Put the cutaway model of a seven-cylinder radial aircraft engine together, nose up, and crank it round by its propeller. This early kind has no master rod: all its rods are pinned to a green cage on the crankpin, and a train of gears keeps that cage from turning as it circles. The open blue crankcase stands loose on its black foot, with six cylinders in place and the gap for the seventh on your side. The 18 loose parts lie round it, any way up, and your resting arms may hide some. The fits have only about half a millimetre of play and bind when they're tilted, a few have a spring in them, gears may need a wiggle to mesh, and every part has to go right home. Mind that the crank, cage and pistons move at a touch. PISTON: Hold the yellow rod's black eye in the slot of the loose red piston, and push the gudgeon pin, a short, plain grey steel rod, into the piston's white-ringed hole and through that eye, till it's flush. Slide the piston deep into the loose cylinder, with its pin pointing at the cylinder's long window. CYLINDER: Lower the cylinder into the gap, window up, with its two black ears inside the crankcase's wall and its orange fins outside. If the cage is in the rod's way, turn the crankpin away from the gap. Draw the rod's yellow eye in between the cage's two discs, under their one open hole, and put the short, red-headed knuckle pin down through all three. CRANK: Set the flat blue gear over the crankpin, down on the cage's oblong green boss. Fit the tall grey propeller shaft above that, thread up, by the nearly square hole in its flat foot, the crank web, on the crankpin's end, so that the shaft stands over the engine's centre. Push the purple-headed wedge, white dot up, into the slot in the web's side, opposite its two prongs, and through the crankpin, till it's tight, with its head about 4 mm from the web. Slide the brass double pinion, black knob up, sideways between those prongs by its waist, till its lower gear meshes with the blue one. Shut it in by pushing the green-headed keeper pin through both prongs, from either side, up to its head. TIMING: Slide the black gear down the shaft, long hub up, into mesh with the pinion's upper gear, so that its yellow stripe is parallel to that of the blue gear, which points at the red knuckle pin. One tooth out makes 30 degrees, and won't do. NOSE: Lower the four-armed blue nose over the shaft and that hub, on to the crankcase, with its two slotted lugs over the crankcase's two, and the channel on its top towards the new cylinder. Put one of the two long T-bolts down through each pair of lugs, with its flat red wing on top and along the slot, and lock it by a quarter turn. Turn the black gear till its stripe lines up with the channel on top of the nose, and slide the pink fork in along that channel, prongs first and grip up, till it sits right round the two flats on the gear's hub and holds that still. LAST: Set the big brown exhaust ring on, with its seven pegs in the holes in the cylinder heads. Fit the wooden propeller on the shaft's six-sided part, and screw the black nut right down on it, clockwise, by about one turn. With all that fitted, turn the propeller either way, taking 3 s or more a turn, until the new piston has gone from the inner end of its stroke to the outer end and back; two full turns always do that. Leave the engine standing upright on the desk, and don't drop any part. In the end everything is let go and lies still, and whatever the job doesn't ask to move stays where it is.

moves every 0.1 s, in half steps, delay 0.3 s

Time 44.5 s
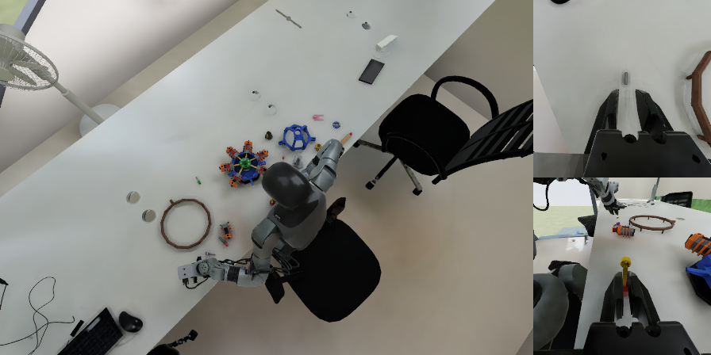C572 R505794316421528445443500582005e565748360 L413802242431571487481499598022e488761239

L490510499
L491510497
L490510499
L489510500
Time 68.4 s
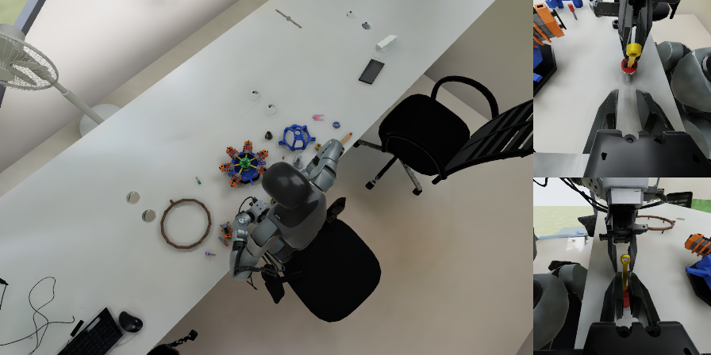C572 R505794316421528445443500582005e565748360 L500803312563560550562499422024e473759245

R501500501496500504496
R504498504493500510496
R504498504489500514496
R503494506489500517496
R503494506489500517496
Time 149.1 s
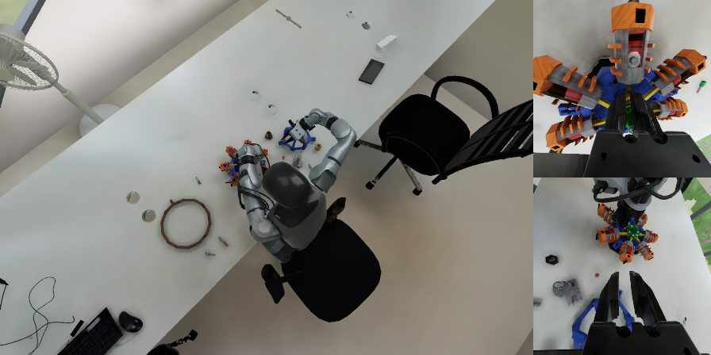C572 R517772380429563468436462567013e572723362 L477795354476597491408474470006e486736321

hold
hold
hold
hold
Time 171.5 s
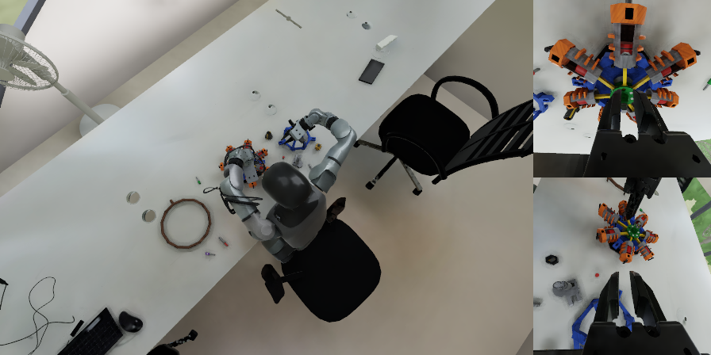C572 R517772380429563468436462567013e572723362 L475787355491599511406495465015e471717314

L504496501
hold
hold
hold
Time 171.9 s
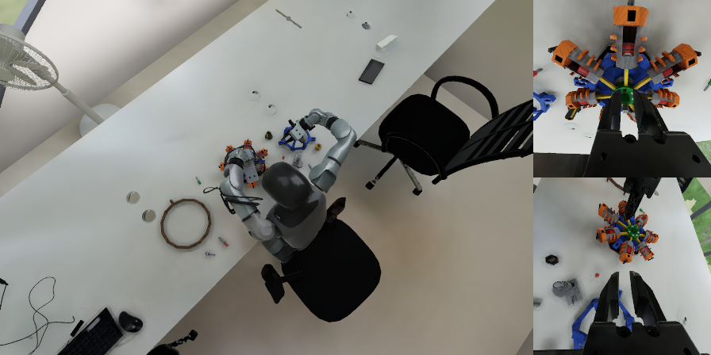C572 R517772380429563468436462567013e572723362 L476786355492599511406496465015e471717314

hold
L500504500
L500508500
L500514500
L500518500
L500520500
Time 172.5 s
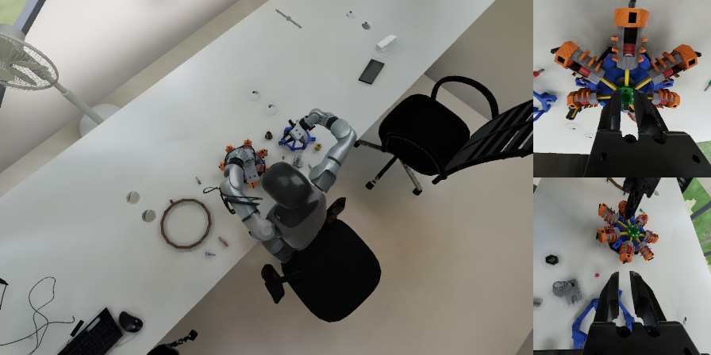C572 R517772380429563468436462567013e572723362 L476786355492599511406496465015e471717314

L499516499
L496514499
L496516499
L497520497
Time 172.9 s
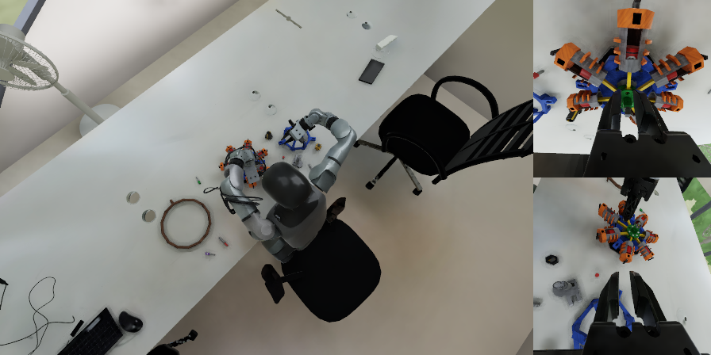C572 R517772380429563468436462567013e572723362 L477788355493599511406497465015e471718314

L497520497
L496516499
L496516499
L497518500
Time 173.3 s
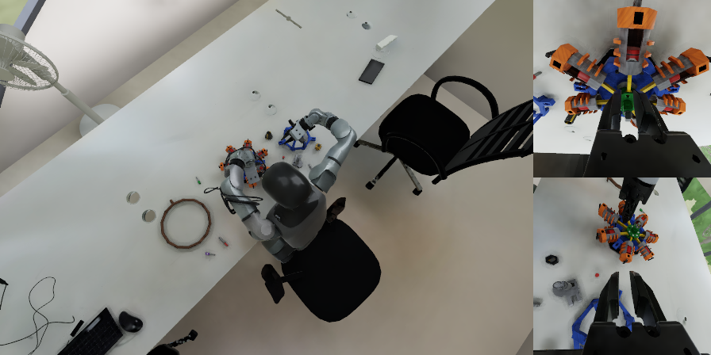C572 R517772380429563468436462567013e572723362 L477790355493599511406497465015e471720315

L497518500
L493518502
L493518502
L494518500
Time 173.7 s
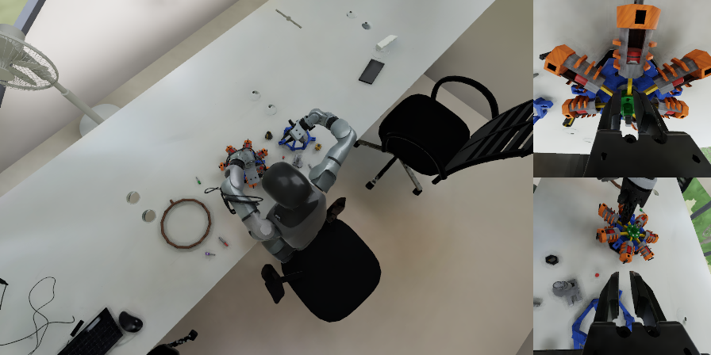C572 R517772380429563468436462567013e572723362 L477792355493599511406497465015e471721315

L496512499
L496508499
L496506499
L496506499
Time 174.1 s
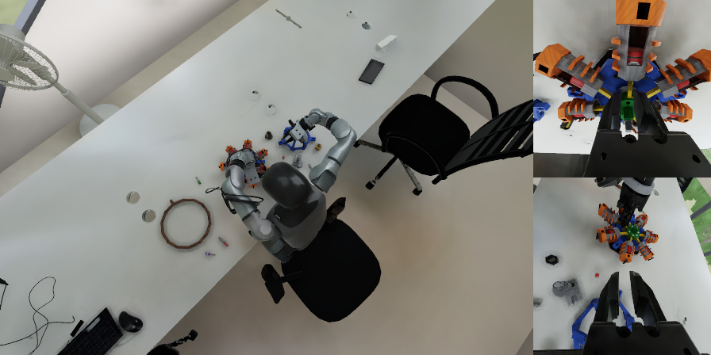C572 R517772380429563468436462567013e572723362 L477794355493599511406497465015e471722315

L496506499
L499504499
hold
hold
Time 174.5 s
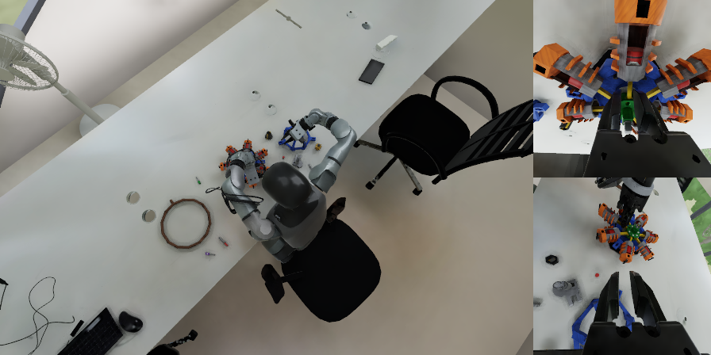C572 R517772380429563468436462567013e572723362 L476795355492599511406497465015e471723316

hold
L500502500500500500492
L500502500500500500492
hold
hold
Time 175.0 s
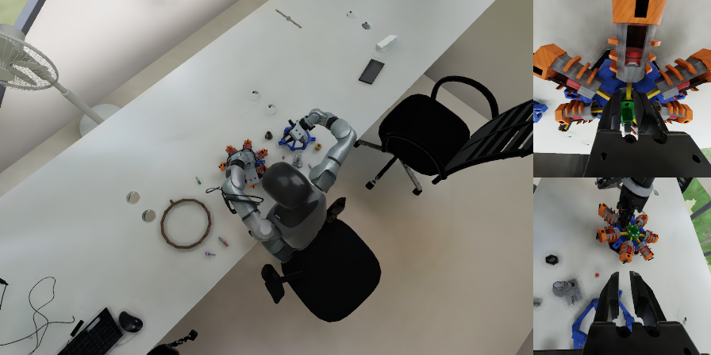C572 R517772380429563468436462567013e572723362 L476795355492599510406496465011e471723316

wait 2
L500500500500500500508
L500500500500500500508
L500500500500500500506
hold
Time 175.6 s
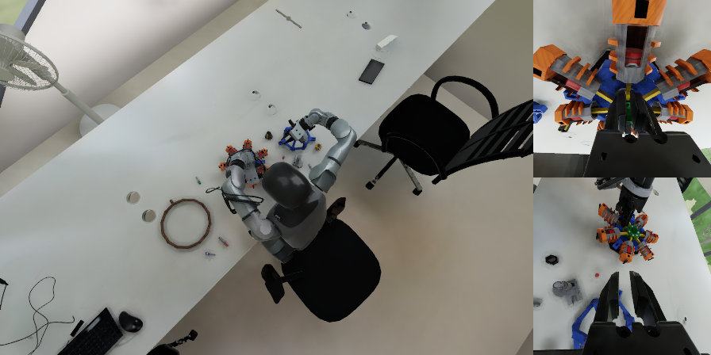C572 R517772380429563468436462567013e572723362 L476795355492599510406496465008e471723316

hold
hold
hold
hold
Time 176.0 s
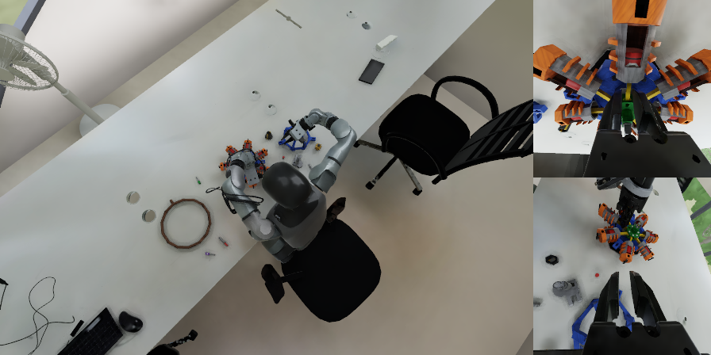C572 R517772380429563468436462567013e572723362 L476795355492599510406496465014e471722315

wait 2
L500484497
L501470496
L506452494
L513444493
L513462493
L511482494
L508496497
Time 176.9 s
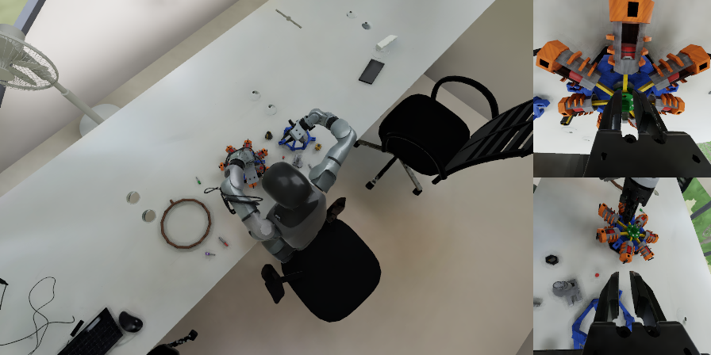C572 R517772380429563468436462567013e572723362 L475789355490599512406495465014e470719314

L504496498
L503496500
L503496500
L503496500
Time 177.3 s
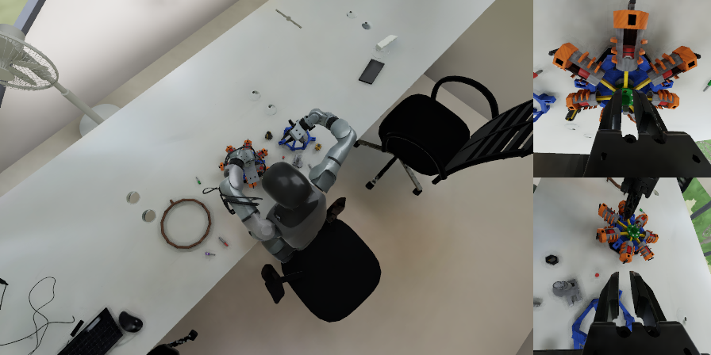C572 R517772380429563468436462567013e572723362 L476787354491599511406496465014e470717314

L501496501
hold
hold
hold
hold
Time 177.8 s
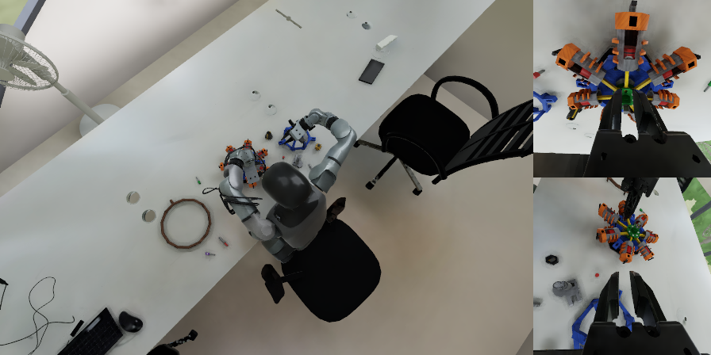C572 R517772380429563468436462567013e571723363 L477786354492599511406496465014e470716314

R489498514501502499500 L520492508506506500500
R477498530501504499500 L540486513510510501500
R464498552501510499500 L558484517516516501500
R459496563501512501500 L566486518516520501500
R462494563501514501500 L581488525520524502500
R466494559501512501500 L593488530524528504500
R483494539501510499500 L593494530526528502500
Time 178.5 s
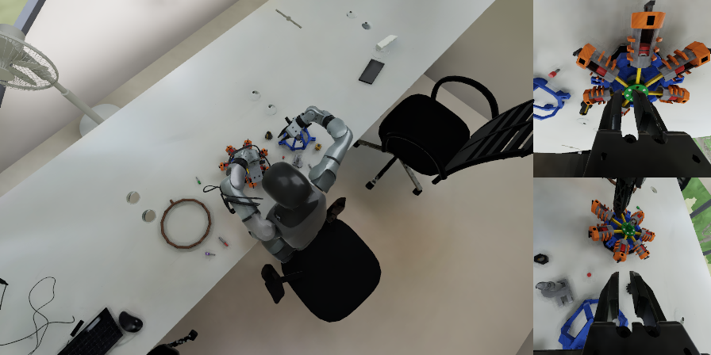C572 R512772386429564470437463568013e567726365 L485783357493598518404499472014e473714314

R492494520 L586500529524526501500e523518516
R502494510 L560504521517518500511e514522514
R497496503 L541506515511512500511
R496496502 L543514516513514501506
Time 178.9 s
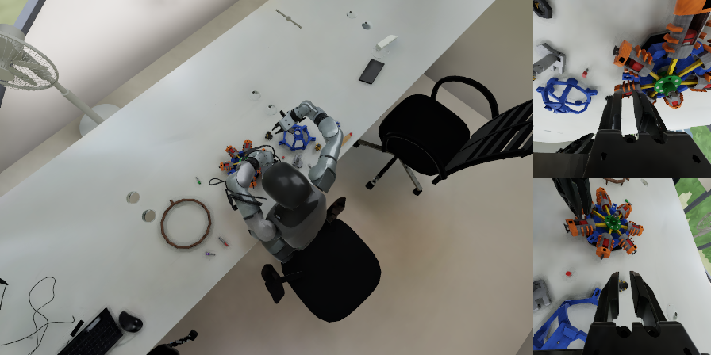C572 R508772393428564474441463572013e562730367 L500782361496595532401500487014e477713316

R496496502 L558528517516518501500
L564540520516520501500
L560546521517518500500
L549548521516516501500
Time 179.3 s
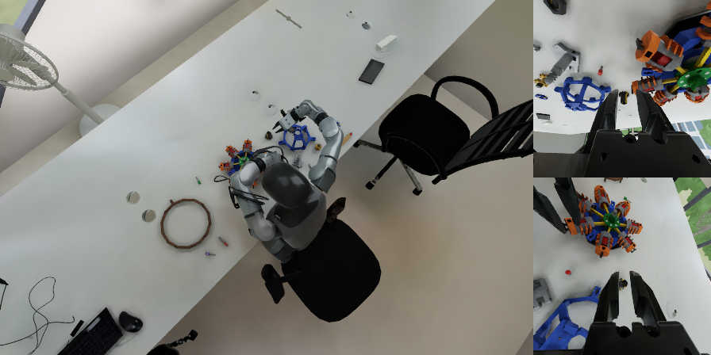C572 R508771393428564475441462572013e562730367 L508784364498592539400500495024e481717319

L543546522517514502500
L526530516511508503500
L509514511507504501500
L497504506
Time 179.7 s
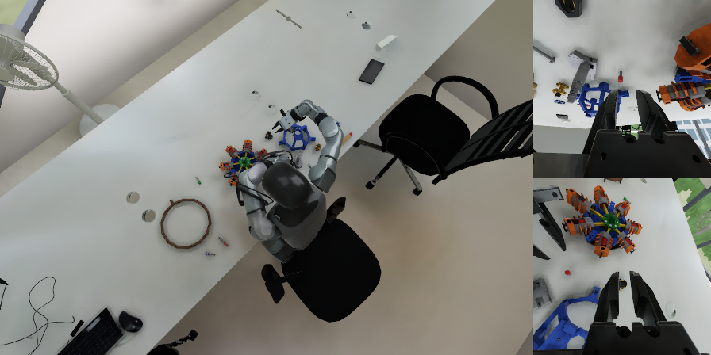C572 R507771393428564475441462572013e562730367 L518792367502588547400500506024e486723322

L500504500
L501504499
L501504499
L501504499
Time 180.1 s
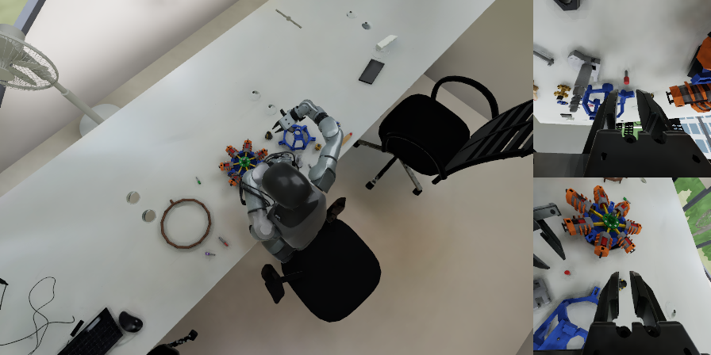C572 R507771393428564475441462572013e562730367 L519793368502587549400499507024e489725322

hold
hold
hold
hold
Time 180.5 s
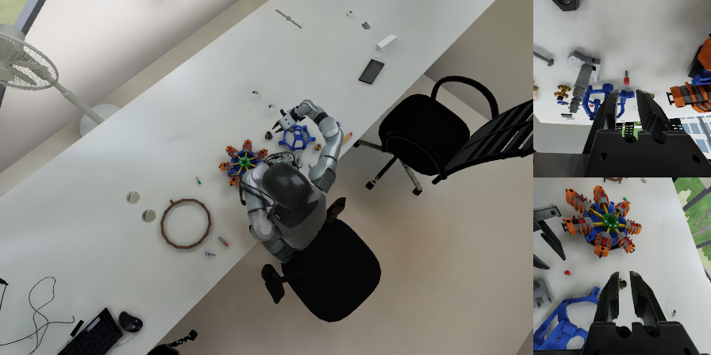C572 R507771393428564475441462572013e562730367 L519794368503587549400499507024e489726322

L502512507500498500500
L500522514
L498522517500496500500
L495518517
L498516514
L499514513
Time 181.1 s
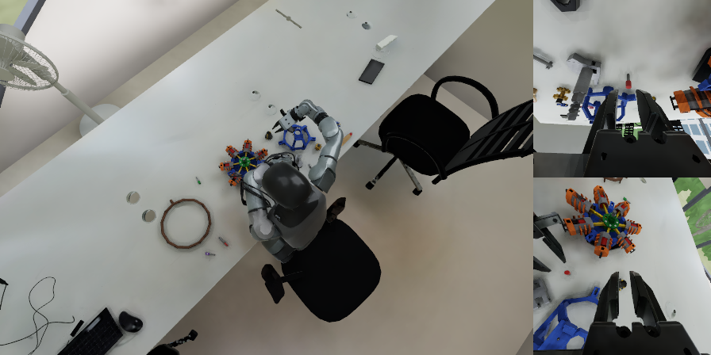C572 R507771393428564475441462572013e562730367 L520797369503587549400500506024e490728323

L497510511
L496508510
L497510509501498501500
L497510509
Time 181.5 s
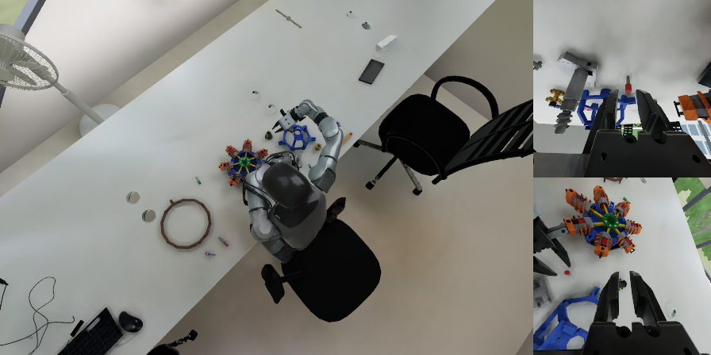C572 R507771393428564475441462572013e562730367 L520800371503587549400500506024e492731323

L499512510
L497508509
L499504504
hold
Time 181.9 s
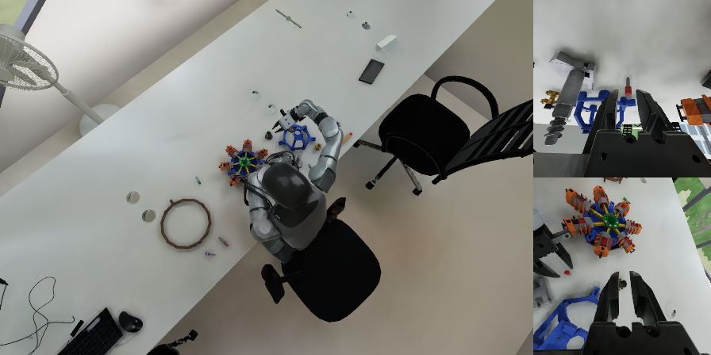C572 R507771393428564475441462572013e562730367 L520801372502587549400500505024e493733323

hold
hold
L500500500501500501484
L499500501501500501484
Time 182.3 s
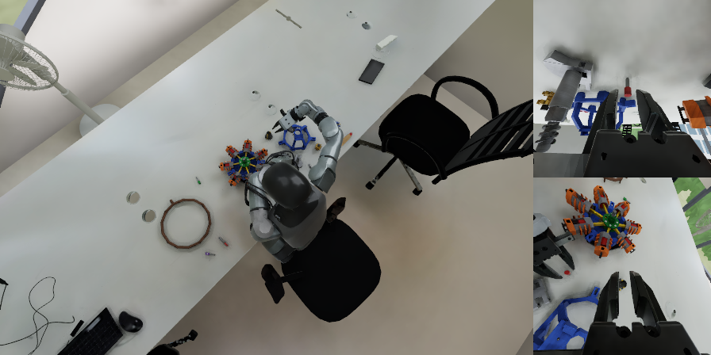C572 R507771393428564475441462572013e562730367 L520802373502587550400500505024e494734322

L499500501500500500492
hold
hold
hold
